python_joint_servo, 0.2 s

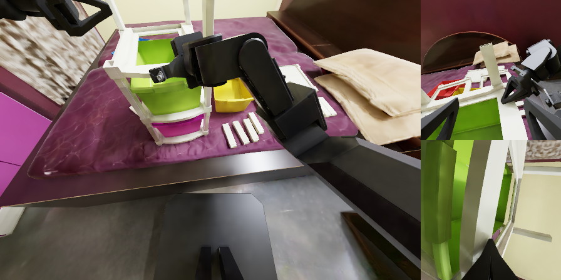R joints -54 3 45 -106 6 58 62, 582 108 408, 76 53 -38, 32 20 92, 0. L joints 72 -62 -54 84 81 -61 -17, 562 223 538, 24 -96 -10, -94 -21 -26, 79. Torso joints 168. Base. Camera 220 26 590, 50 0 -87, 0 -100 0
right.servo_j([-0.949, 0.045, 0.778, -1.845, 0.108, 1.018, 1.074])
right.gripper.move(0.000)
left.servo_j([1.258, -1.075, -0.943, 1.465, 1.417, -1.059, -0.304])
left.gripper.move(0.079)
torso.move(0.168)
base.move(0.000, 0.000, 0.000)

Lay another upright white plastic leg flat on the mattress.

right.servo_j([-0.927, 0.054, 0.796, -1.828, 0.108, 1.027, 1.073])
left.servo_j([1.313, -1.028, -1.018, 1.495, 1.518, -0.947, -0.398])
left.gripper.move(0.080)
base.move(0.000, 0.000, 0.001)
